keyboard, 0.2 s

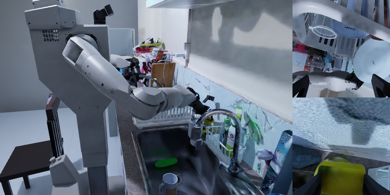R 368 516 1050, 64 76 11, 34 -15 -93, 52. L -29 388 1292, 31 62 -73, 84 19 51, 88. Camera 826, 0 34 94, 100 0 0

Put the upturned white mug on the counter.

R> f1 x3 L> d1 f6 s3 i2 e2 z2
